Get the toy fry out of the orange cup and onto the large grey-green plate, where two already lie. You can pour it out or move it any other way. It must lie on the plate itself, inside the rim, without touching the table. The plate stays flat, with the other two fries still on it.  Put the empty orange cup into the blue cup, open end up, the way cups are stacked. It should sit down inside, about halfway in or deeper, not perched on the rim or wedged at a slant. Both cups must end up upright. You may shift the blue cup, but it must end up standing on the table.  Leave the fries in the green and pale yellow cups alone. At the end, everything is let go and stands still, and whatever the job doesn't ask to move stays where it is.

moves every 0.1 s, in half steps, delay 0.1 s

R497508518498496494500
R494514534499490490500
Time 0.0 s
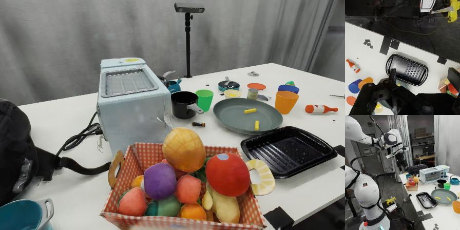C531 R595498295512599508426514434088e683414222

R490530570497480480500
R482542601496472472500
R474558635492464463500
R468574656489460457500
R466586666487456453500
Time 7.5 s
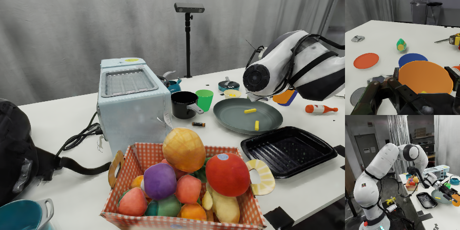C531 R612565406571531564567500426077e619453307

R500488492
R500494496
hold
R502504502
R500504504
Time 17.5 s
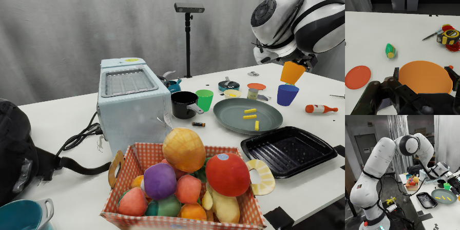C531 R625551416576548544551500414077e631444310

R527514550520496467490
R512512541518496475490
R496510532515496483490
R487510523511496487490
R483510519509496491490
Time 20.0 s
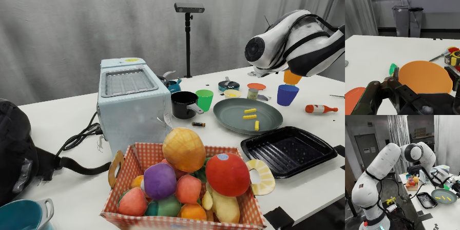C531 R629553423581530550553500415077e625454313

R498502496
R498504498
R498504500
hold
hold
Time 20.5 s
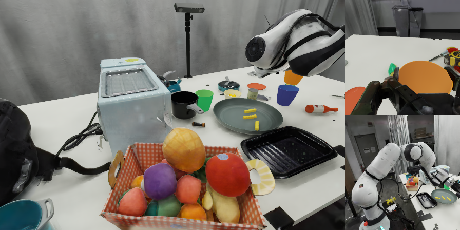C531 R629553422581531550553500415077e626454313

hold
R500516506
R501528510
R503550514
R503570516
R501584518
R499590522
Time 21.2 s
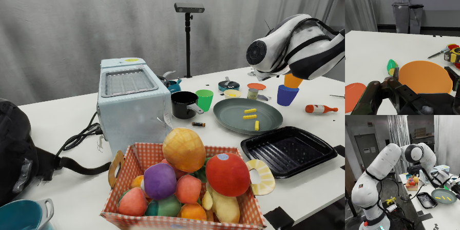C531 R631560422580533550553498415077e626457315

R495584524
R495574524506502498490
R493558524508500498490
R493544524508500498490
R495530520508500498490
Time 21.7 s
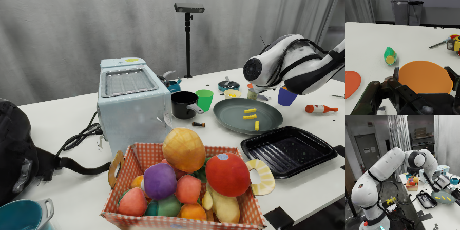C531 R631572422581533549553497415077e624465317

R495518518508500498490
R497508516508500498514
R497504514508500498511
R497500512508500498510
R499498512506500498506
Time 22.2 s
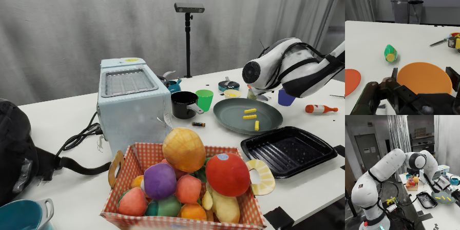C531 R630573422581533549553498415088e624467318

R499494510506500498500
R500492508506500498500
R498480506506500498500
R498470502506500498500
R488448493506500496500
R481430485504500496500
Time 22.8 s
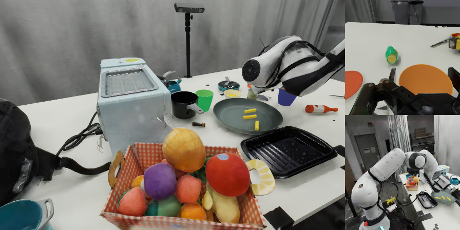C531 R630570423580533549553499415087e624465317

R468422472
R458420459
R459434455
R461448454
R478468465500504496500
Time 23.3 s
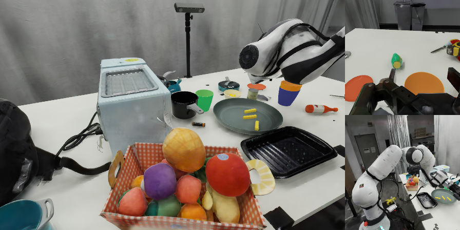C531 R622558420579532552554500416087e623458313

R494482474500504496500
R505492482500504496500
R509496487500506496500
R509496489500506496500
R507496490500506496500
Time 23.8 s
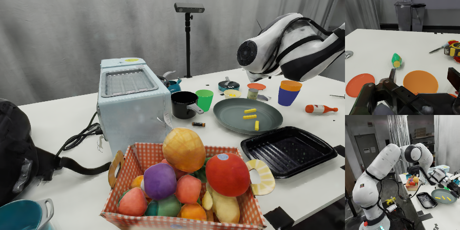C531 R620556418580532551554500416087e622455312

R504496492
R500498494
hold
hold
hold
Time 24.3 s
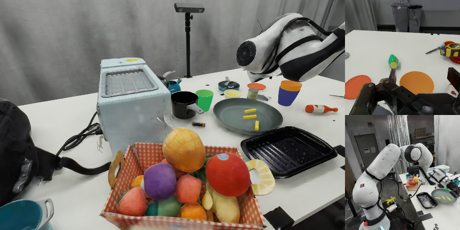C531 R621555416581531550552499415087e622455311

R500500504
R502500504
R500502504
R500502504
R498502504
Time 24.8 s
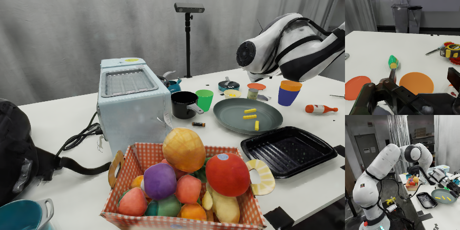C531 R621555417581531550552499415087e622455311

R498502502
R498502502
R498502502
R498502502
R498502502
R498502502
R498504502
R500504502
R500504502
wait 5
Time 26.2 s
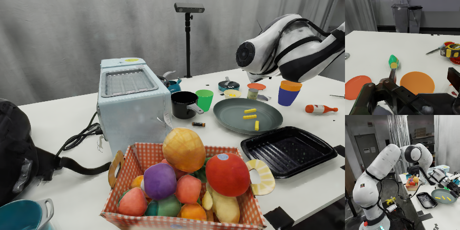C531 R621555417581531550552499415087e621456311

hold
hold
hold
hold
hold
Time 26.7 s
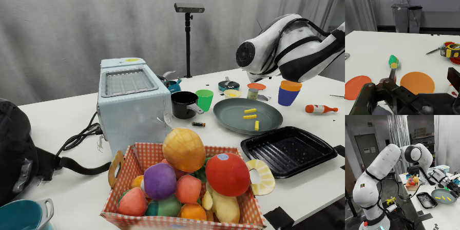C531 R621555417581531550552499415087e621456311

hold
hold
hold
hold
hold
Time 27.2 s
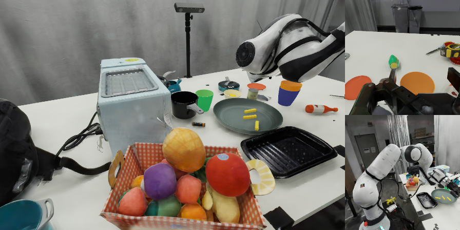C531 R621555417581531550552499415087e621456311

done
